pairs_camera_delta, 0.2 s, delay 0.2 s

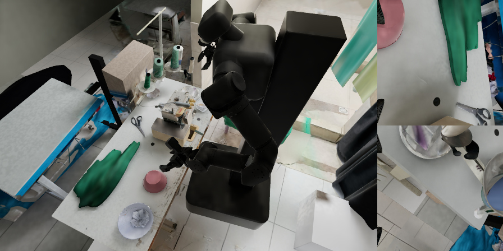R 78 -443 1678, -52 62 59, -24 -77 59, 95. L -139 194 1222, -63 17 76, 51 -65 57, 95. Camera 1197, 0 -60 -80

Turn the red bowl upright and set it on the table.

L: position x=-20 y=+19 z=-15 rotation rx=-9.4 ry=+13.4 rz=+3.6
